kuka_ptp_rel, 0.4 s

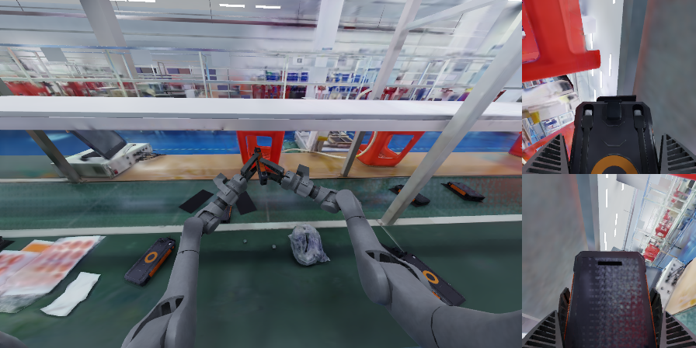R joints -28 -8 7 -72 51 -60 52, 635 9 284, 43 88 22, 47 -1 -88, 98. L joints 44 -9 -14 -86 -59 43 -39, 660 36 297, 72 -57 39, -47 1 88, 94. Base. Camera 49 24 639, 83 -1 -56, -1 -100 2

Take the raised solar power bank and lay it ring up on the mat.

R: PTP_REL {A1 0.00, A2 -0.01, A3 0.03, A4 0.00, A5 0.07, A6 -0.01, A7 0.05}
R: GRIP(119.9)
L: PTP_REL {A1 0.00, A2 -0.09, A3 -0.04, A4 0.00, A5 0.00, A6 0.00, A7 0.29}
L: GRIP(52.8)
